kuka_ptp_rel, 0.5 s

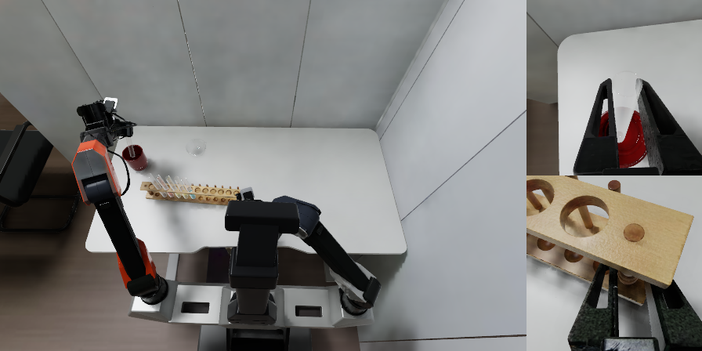R joints 56 137 -53 -55 -33 18, 331 58 44, 80 32 -50, 37 -93 -1, 16. L joints 23 124 -97 9 -18 17, 530 506 215, 79 5 -61, 0 -100 -9, 17. Camera -153 -19 1041, 51 1 -86, 4 -100 2

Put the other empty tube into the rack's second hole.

R: GRIP(5.4)
L: PTP_REL {A1 7.50, A2 -15.48, A3 27.18, A4 -17.15, A5 -19.29, A6 1.59}
L: GRIP(2.6)
